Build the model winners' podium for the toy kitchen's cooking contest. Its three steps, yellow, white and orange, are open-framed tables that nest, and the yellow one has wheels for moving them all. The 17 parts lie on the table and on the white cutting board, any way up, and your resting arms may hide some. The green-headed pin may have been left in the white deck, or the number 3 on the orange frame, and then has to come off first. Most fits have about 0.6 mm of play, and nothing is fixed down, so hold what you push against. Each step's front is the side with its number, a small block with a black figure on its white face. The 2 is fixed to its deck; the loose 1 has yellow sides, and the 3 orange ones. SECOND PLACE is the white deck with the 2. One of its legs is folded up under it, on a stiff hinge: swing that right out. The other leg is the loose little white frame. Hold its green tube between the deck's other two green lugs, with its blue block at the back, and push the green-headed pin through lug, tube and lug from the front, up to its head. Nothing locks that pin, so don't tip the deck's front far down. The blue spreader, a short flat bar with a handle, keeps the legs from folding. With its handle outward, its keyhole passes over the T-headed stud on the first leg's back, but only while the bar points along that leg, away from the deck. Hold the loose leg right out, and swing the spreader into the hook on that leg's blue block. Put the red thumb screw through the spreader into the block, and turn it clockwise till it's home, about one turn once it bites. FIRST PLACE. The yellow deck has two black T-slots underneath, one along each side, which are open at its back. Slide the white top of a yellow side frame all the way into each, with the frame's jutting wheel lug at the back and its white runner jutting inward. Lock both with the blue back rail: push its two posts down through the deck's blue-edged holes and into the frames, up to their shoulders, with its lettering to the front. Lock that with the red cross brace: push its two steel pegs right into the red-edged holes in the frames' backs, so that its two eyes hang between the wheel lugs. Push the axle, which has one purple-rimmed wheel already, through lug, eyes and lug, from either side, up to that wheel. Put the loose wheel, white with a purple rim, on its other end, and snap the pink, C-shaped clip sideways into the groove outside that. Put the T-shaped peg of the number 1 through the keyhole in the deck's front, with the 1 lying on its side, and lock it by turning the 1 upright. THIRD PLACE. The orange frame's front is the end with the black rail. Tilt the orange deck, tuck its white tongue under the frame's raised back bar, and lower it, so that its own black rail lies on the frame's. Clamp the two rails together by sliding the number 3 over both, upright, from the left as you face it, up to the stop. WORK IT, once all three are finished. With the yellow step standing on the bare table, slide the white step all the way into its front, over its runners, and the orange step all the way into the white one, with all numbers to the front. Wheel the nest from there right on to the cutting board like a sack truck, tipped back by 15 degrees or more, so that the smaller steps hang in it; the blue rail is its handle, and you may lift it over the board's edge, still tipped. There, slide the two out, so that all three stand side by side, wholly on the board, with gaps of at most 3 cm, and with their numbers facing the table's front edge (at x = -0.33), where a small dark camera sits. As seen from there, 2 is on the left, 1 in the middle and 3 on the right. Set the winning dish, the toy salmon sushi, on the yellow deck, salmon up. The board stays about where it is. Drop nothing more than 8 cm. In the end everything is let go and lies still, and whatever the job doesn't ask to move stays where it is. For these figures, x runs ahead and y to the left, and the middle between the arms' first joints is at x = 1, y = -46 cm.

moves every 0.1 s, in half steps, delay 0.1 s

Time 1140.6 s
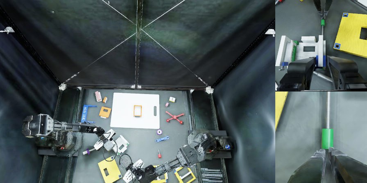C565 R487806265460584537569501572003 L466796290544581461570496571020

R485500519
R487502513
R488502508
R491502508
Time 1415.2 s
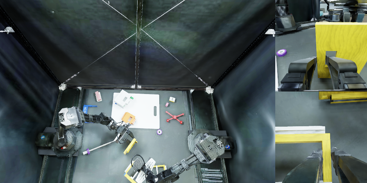C565 R502788265450577540562500578009 L502789298578527443559500581018

R455572533503490503493 L499490502
R470548524500494503493 L502488501
R480518509 L502488501
R489502504 L499490502
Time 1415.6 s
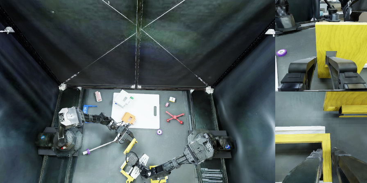C565 R494804272448576539558498582009 L502789298578527443559500581018

R488486498 L500490500
R485478496498500506493 L497492500497500497490
R487480497498500506493 L497492500
R487478497498500506493 L496492499
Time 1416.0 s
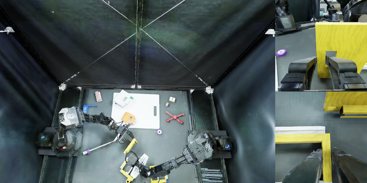C565 R493805272448576539558498582009 L502789298578527443559500581018

R487478497498500506493 L497490500
R487478497498500506493 L497492500
R487478494498500506493 L497490500
R487478497498500506493 L497490500
R488480496498500506493 L497492500
R488480496498500506493 L497490500
R487480494498500506493 L497492500
R488482496498500506493 L497490500
R487480494498500506493 L498490499
R488480496498500506493 L497490500
R488480496498500506493 L497490500
R487480494498500506493 L497492500
R478468495494500511493 L493492499
R468456495493500515493 L488492498
R479474504496500512493 L494496501495498496490
R492494517498500506493 L505496504496498492490
R495498522 L505502504498500493490
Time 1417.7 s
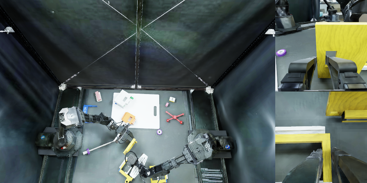C565 R492804272446575538558501582009 L501789298578526443559501581018

R498500524 L503506505
R496496517 L503500505
R496494512 L505496504497500495490
R495492506 L503492503497498495490
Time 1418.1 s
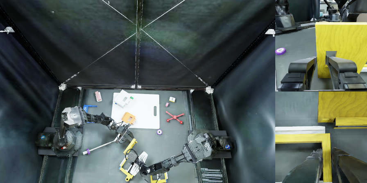C565 R492806275446575538558500582009 L501792298578525443559501581018

R493490505 L502492504
R493488502 L497494500
R494484501 L497494497500502497490
R494484501 L497492497
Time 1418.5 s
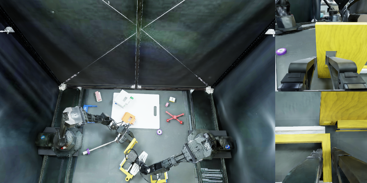C565 R492806275445575538557501582009 L502792298579524443558501581018

R493486499 L497492497
R492484501 L497492497
R493486499 L497494497
R492484501 L497492497
R492484501 L497492497
R493486499 L497492497
R491484498 L498494499
R492484501 L498492499
R492484501 L498494499
R490484500 L498494499
R492484501 L498492499
R492484501 L498494499
R491484498 L497494500
R491484498 L498492499
R492484501 L498494499
R492484501 L500492500
R492484501 L498494499
R491484498 L500492500
R492484501 L500492500
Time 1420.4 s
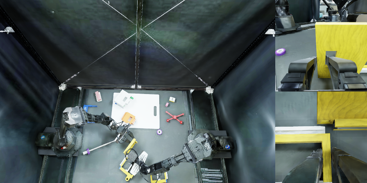C565 R492807276446575538558501582009 L502792298578524442559500581018

R492484501 L499494502
R492484501 L500494500
R492484501 L500492503
R491484498 L500494500
R492484501 L500494500
R493486499 L499494502
R491484498 L500494500
R493484497 L498494499
R493486499 L500494500
R491484498 L500494500
R489482501496502505493 L500494500
R485482503496504505493 L500494500
R485482506496504505493 L500492500
R487486510 L500494500
R490488510499504502493 L500496500
R491490505 L500496503
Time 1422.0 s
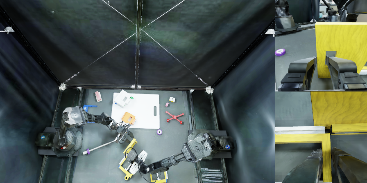C565 R491806277446575538559502580009 L502792298578523442559501580018

R490490502 L500496500
R492490504 L499496502
R496492502 L500496500
R500496500
R499496502 L499496502
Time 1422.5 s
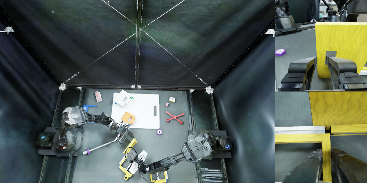C565 R491806277447575538560502580009 L502792298578523442559501581018

R499496502 L500496500
R499496502 L499496502
R499494502 L500496500
R499496502 L498494499
R499494502 L500496500
